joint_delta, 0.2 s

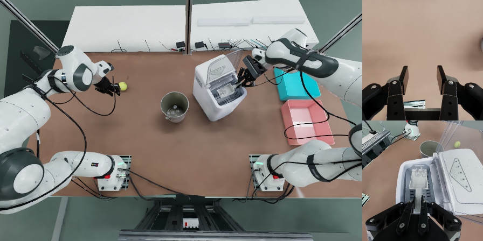R joints 40 -6 -25 -127 30 116 -113, 455 -290 288, -17 48 -86, 92 38 3, 19. L joints -4 -21 -1 -144 -9 122 0, 413 457 273, 0 -12 -99, -1 -99 12, 45. Camera -31 43 1066, 32 1 -95, 0 -100 -1

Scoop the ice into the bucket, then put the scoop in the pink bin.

R502495502507506483510482 L500500500500500500500499
